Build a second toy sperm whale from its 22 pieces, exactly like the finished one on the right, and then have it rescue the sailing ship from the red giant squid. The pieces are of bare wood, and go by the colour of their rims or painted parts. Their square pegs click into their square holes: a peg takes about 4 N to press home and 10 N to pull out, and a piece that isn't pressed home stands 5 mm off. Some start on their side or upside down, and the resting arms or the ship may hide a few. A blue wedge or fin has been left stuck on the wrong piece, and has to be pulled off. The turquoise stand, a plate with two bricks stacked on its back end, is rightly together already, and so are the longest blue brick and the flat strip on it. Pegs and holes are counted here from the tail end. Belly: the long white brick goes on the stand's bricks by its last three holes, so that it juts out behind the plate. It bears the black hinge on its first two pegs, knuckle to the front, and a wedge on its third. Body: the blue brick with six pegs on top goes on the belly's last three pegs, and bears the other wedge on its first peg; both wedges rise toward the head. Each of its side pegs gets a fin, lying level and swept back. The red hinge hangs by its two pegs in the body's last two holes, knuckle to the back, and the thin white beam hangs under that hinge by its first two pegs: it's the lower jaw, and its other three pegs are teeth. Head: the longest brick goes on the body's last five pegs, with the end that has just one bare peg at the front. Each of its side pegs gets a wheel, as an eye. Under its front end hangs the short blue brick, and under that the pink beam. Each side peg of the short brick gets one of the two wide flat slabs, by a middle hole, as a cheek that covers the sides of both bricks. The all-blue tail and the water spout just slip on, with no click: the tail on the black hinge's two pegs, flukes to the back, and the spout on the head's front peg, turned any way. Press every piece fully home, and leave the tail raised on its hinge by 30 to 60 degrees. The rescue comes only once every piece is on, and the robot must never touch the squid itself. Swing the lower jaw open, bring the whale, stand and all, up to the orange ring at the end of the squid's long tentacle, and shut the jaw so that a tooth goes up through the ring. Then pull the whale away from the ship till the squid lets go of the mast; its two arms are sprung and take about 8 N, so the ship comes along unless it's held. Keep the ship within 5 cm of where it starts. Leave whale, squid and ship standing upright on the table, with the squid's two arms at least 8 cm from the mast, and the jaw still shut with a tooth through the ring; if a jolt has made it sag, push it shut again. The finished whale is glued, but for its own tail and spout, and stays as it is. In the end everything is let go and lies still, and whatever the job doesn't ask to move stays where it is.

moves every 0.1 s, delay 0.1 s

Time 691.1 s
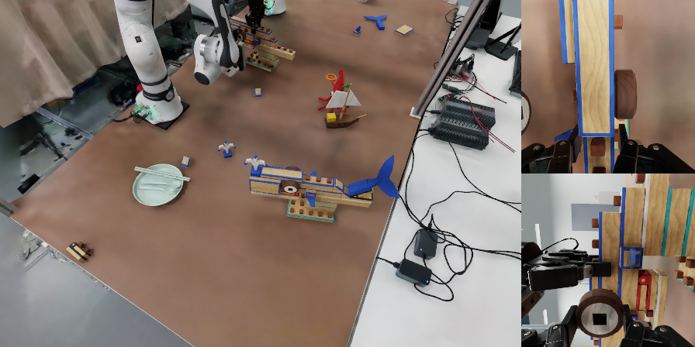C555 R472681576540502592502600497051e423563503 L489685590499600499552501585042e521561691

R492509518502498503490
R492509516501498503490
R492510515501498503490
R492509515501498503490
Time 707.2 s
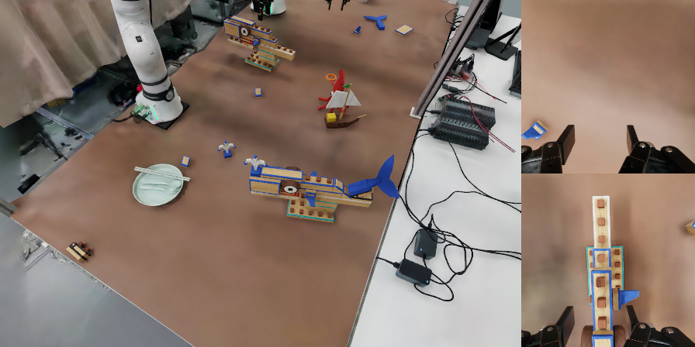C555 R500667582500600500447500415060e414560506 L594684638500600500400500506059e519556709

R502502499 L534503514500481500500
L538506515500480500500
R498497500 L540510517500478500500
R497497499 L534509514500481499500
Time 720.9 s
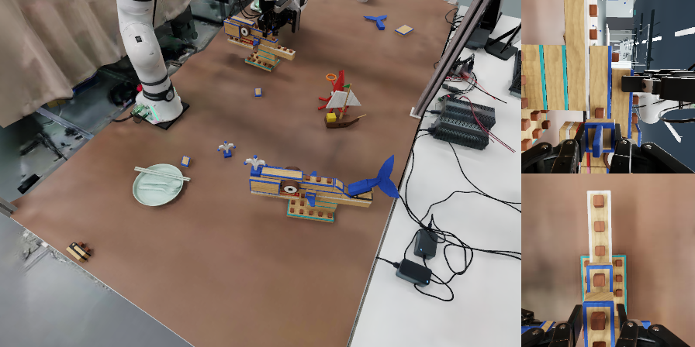C555 R503685581500600499448500415042e423564510 L502691602445500417502400499031e557575687

L499505490498496498490
L500505491499496498490
L500505492499496498490
L500504492499497498490
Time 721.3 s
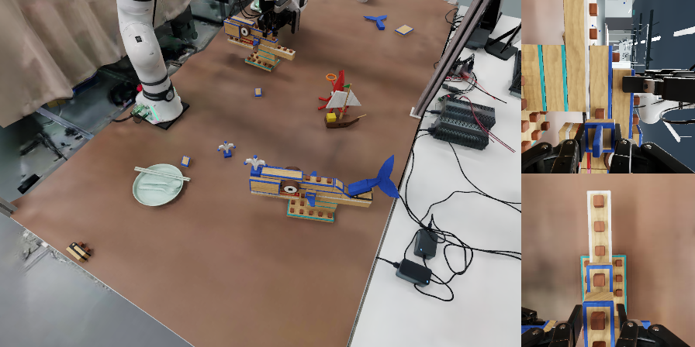C555 R503685581500600499448500415042e423564509 L502691601446500416501400499031e558576686

L499504494
L499503495
L500503497
L500502499
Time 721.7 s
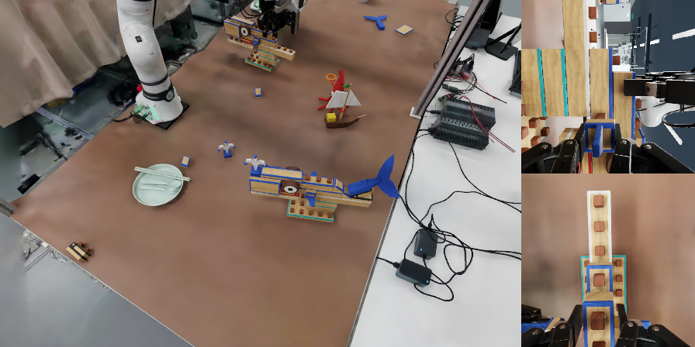C555 R503685581500600499448500415042e423564509 L502692599447500415500400500031e559577685

hold
hold
hold
hold
hold
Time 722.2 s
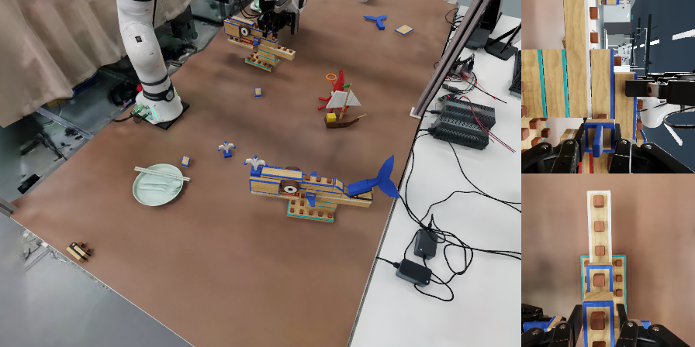C555 R503685581500600499448500415042e423564509 L501692599447500415500400500031e559577685

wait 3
L497499495
L494499491
L492499488
L491499488
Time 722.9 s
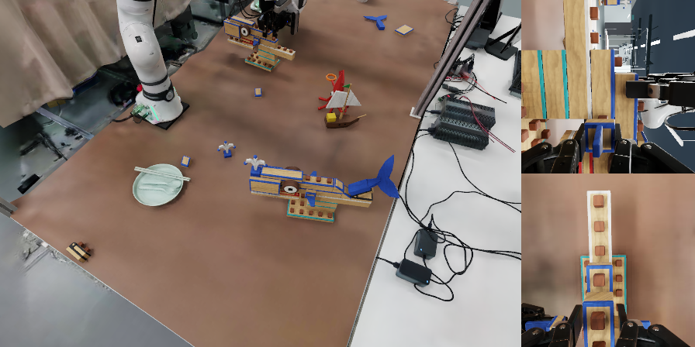C555 R503685581500600499448500415042e423564509 L500692597448500415499400500031e558577685

L492500491
L493501492
L495502492
L496502493
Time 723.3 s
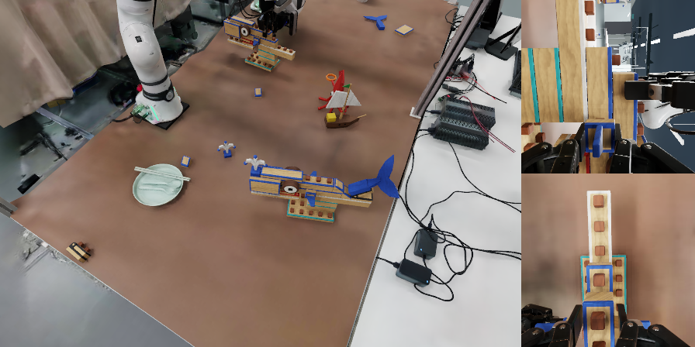C555 R503685581500600499448500415042e423564509 L499691595447501415499400500031e557577684

L496502493
L496503494
L496503494
L497503495
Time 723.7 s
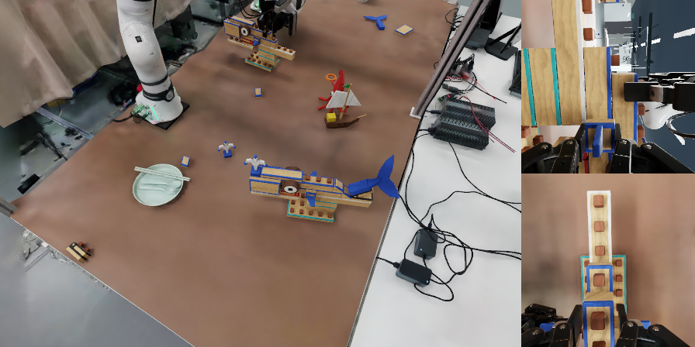C555 R503685581500600499448500415042e423564509 L498691593447501415498400500031e557577683

L498503496
L498503498
L499503498
L499503499
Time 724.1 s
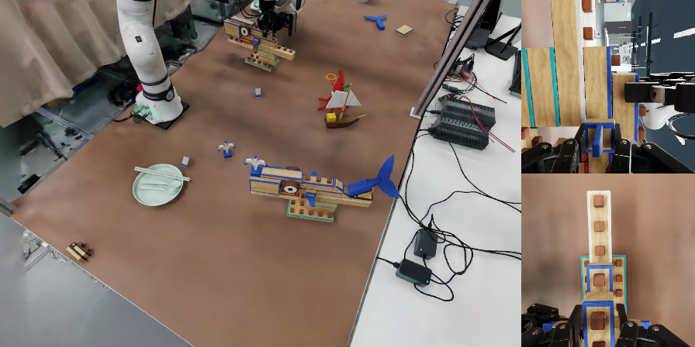C555 R503685581500600499448500415042e423564509 L498691593447501415499400500031e557578682

L499502499
hold
hold
hold
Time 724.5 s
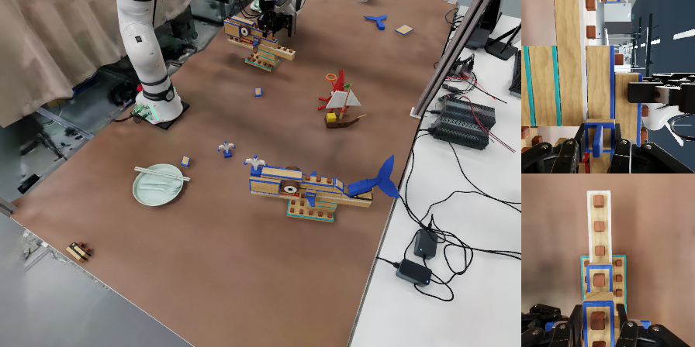C555 R503685581500600499448500415042e423564509 L497692592447500415500400500031e558579682

hold
hold
L500500499
L499500497
L499500497
L499500498
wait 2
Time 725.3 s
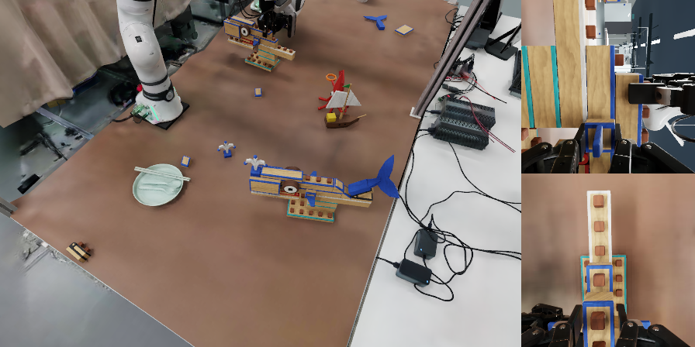C555 R503685581500600499448500415042e423564509 L497692592447500415500400500031e557579681

hold
hold
R501500500500500500460
R501500500500500500460
R501500500500500500460
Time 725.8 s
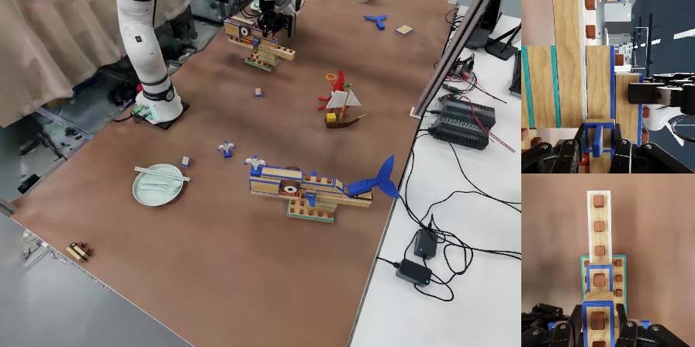C555 R503685581500600500448500415032e423564509 L497692592447500415500400500031e557579681

R500500500500500500468
R500500500500500500468
R500500500500500500468
hold
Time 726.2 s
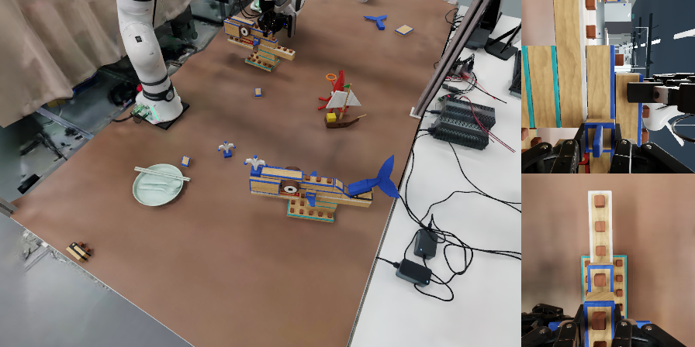C555 R503685581500600500448500415032e423564509 L497692592447500415500400500031e557579681

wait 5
R499504499 L499500498
R499507499500500501490 L497500496
R498508498 L497500495
R498508498 L495500493
R498508498 L494500491
R498508498 L493500490
R498508498 L492500488
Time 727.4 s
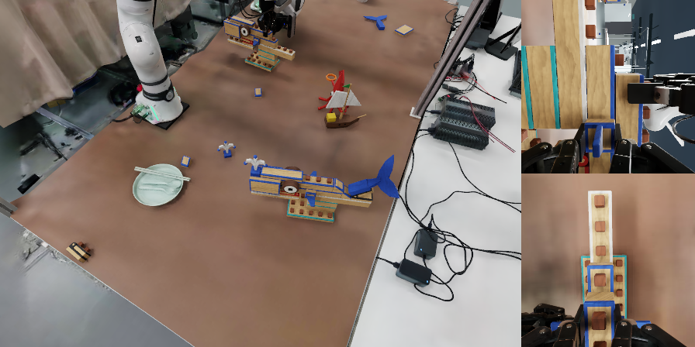C555 R503685581500600500448500415032e423564509 L496692591447501415500400500031e557579681

R498508498 L493500489
R498508498 L494500490
R499508499 L495500492
R499508499 L495500492
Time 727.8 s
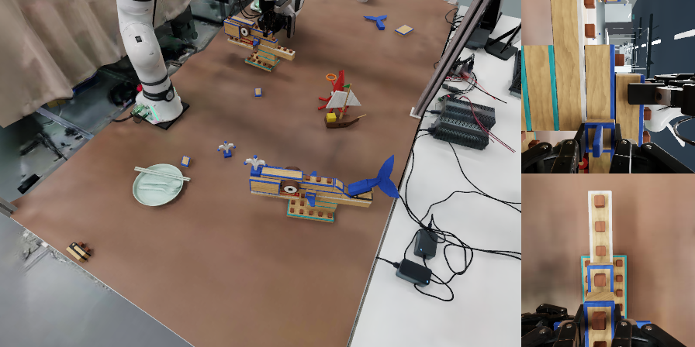C555 R503685580500600500447500415032e423564509 L496692590447501415499400500031e556579680

R499508499 L495500492
R499508499 L495500492
R499508499 L495500492
R499508499 L495500492
R499504499 L497500496
R499500500 L500500500
R499500500
R499500500
R499500500500500500514 L500500500500500500520
R499500499500500500510 L500500500500500500520
R499500499500500500510 L500500500500500500520
R499500500500500500505 L500500500500500500514
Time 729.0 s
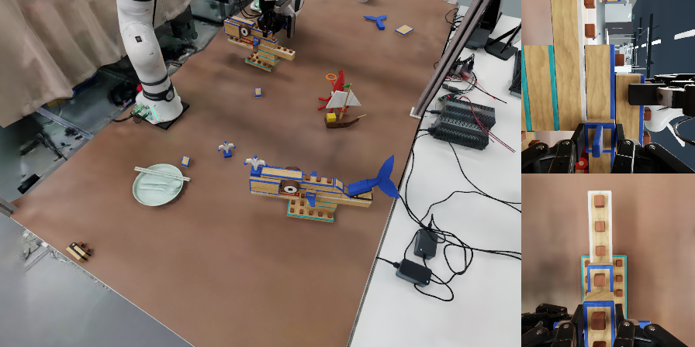C555 R503685580500600499447499415043e423564509 L496692590447501415499400499048e556579680

R500499500
R501498501
R501498501
R501498501
R501498501
R501498501
R501498501
hold
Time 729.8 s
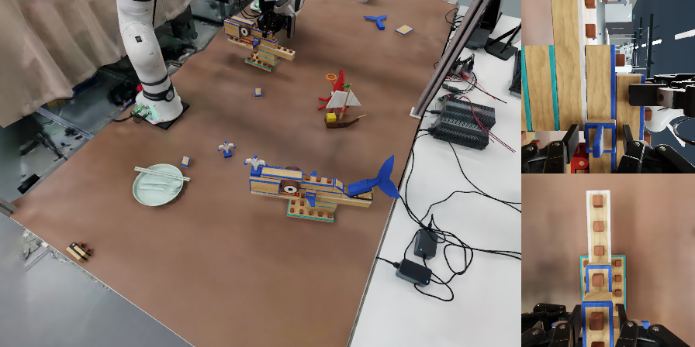C555 R503685580500600499447500415042e422564509 L496692590447501415499400499051e557579681

R496500504 L508500513
R491500506 L516500526
R487500509 L523499539
R487501508 L520498537
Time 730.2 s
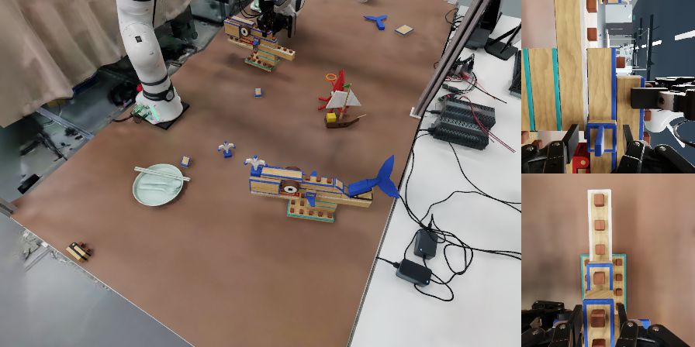C555 R502684582500600500448500415042e422564509 L500694594448502415499400498051e559579683

R485501508 L523494540
R484501507 L522490542
R482501508 L524488547498502499500
R485500506 L519487539
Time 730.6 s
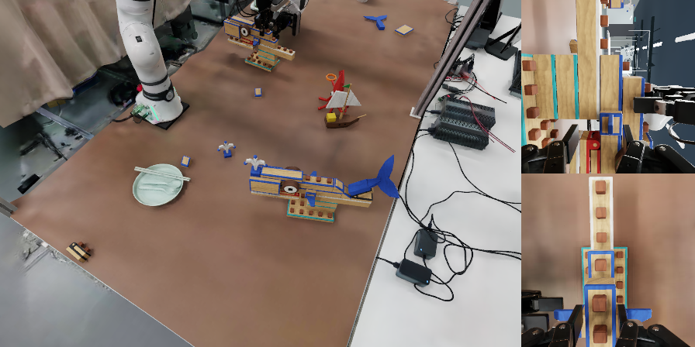C555 R498684584500600500448500415042e421563510 L507695604448501414500400499051e562578688

R485500507 L525480533500504496500
R484500507 L528474527500507493500
R483501508 L534468526501510491500
R486501507 L527471522502508493500
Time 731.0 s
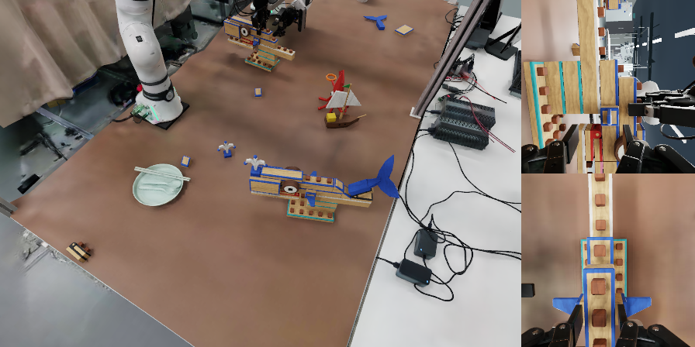C555 R495684586500600500448500415042e420563510 L514692609445503416495400500051e560574693

R485501507 L530472520503509491537
R484501507 L530474520503510490537
R483501508 L535474520504511489536
R485500506 L530479515503508491523
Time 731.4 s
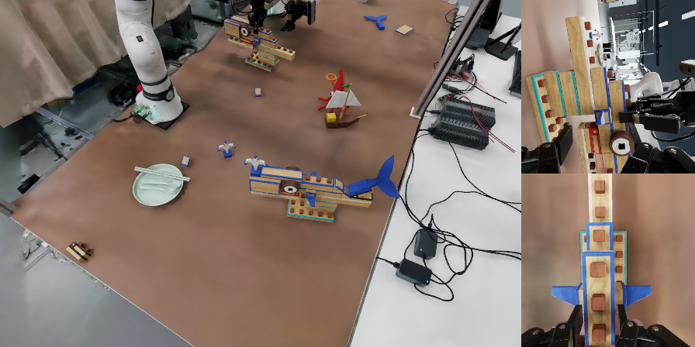C555 R491684588500600500448500415042e418562510 L525686614438510422484401500081e550566700

R490500504 L533483514504509491512
R494500501 L534487514504511490500
R496500500 L541490515504512488500
R496501500 L533491511504509491500
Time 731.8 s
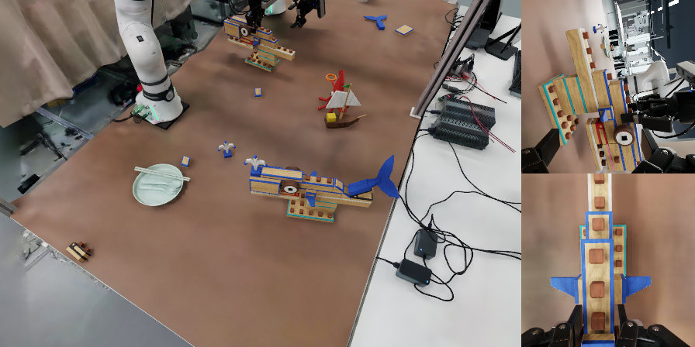C555 R490684589500600500448500415042e418562510 L534684617433517428475403500088e546563703

R496501500 L535492511504509491500
R497501500 L535493512504510490500
R498500500 L541494514505511488500
L547494514505512488500
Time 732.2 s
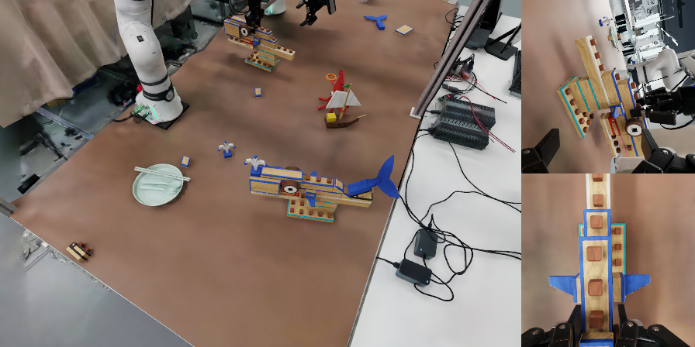C555 R489684589500600500448500415042e417562510 L547684620429527435463407502088e547563705

L549494514505512488500
L549494513505512488500
L533495509504509492500
L533496509504509493500
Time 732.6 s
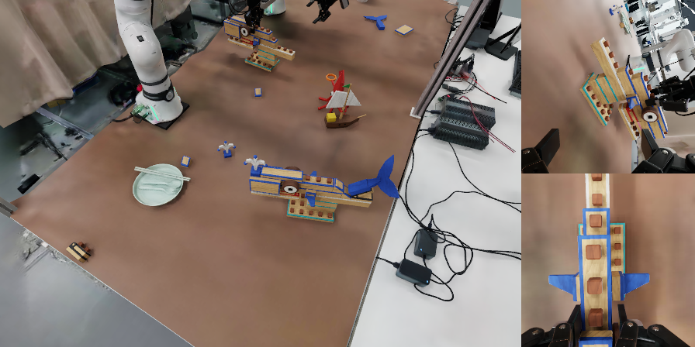C555 R489684589500600500447500415042e417562510 L560683623428538443451413503088e548563706

L534498511504510493500
L541499513504511491500
L547498513504512490500
L549497513505512490500
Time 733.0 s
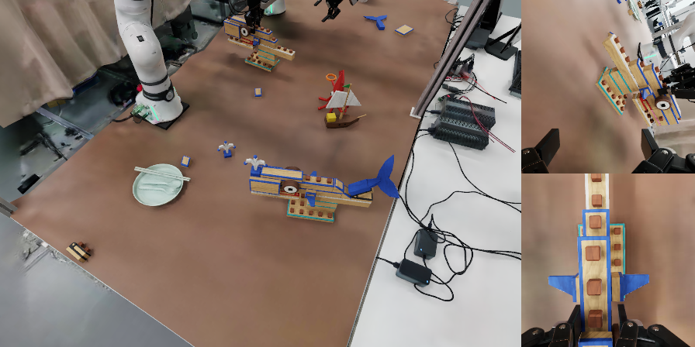C555 R489684589500600500447500415042e417562510 L571684626428548450442419507088e550564706

L549497513505513490500
L534496510504509495500
L534495510504509495500
L535496512505510494500
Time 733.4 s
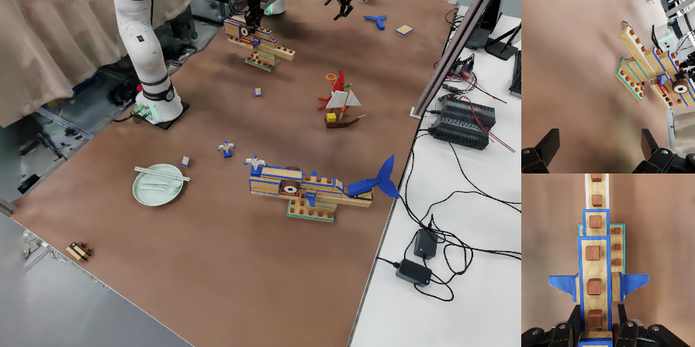C555 R489684589500600500447500415042e417562510 L584684628429557458434426511088e554567705

L542496514505512491500
L532495511504509494500
L534494511504510494500
L536496513504511493500
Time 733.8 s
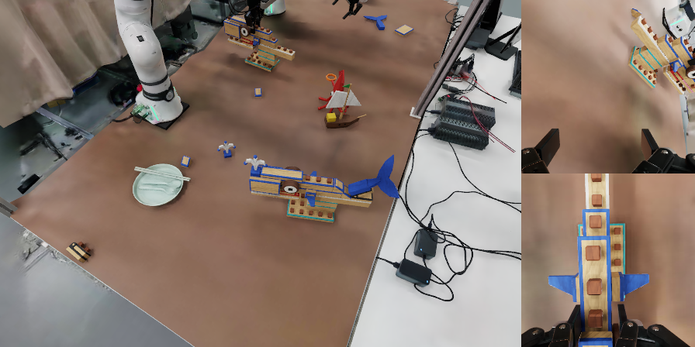C555 R489684589500600500447500415042e417562510 L595684631432565465428432515088e558569705

L542496515505513490500
L547496515505513489500
L548496515505514489500
L548496514505514489500
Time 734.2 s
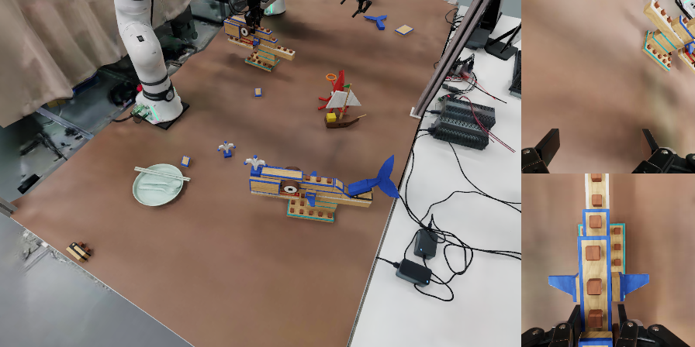C555 R489684589500600500447500415042e417562510 L610685635439575475421443522088e562572704

L533496510504511493500
L534496510504511493500
L536496512505511491500
L543496514505513489500
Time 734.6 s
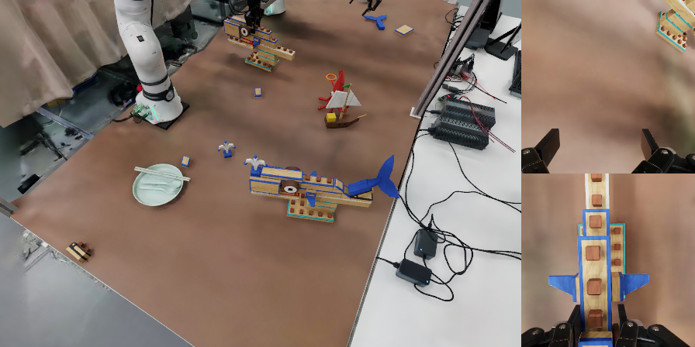C555 R489684589500600500447500415042e417562510 L619685637443580481419449528088e565575703

L548495514506513488500
L550495514506513488500
L551495513506513488500
L536496510505510492500
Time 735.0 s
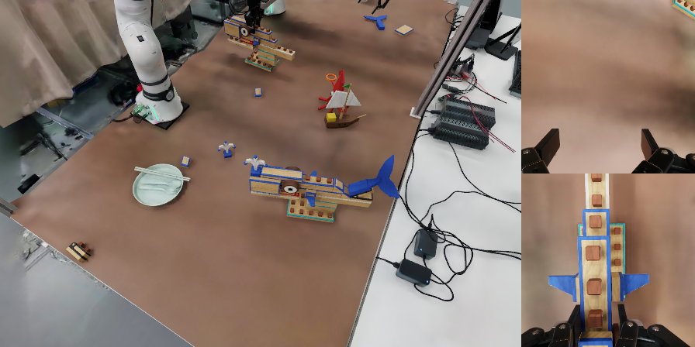C555 R489684589500600500447500415042e417562510 L633685641453587489416459537088e568578701

L536496510505510491500
L539496512505511490500
L546495513506512488500
L536494510505509490500
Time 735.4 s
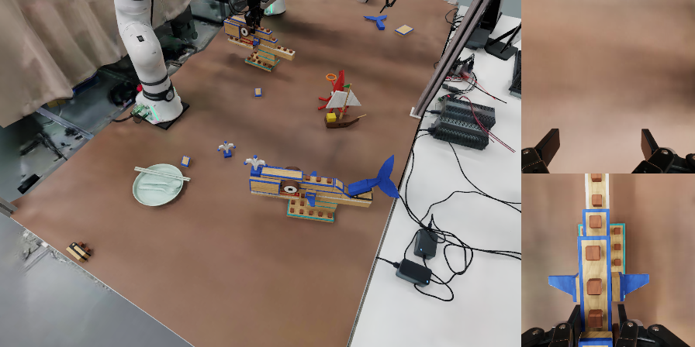C555 R489684589500600500447500415042e417562510 L645685644461592495417467545088e572581700

L539495509505509490500
L542496510505510489500
L549495511506511487500
L553497512506512486500
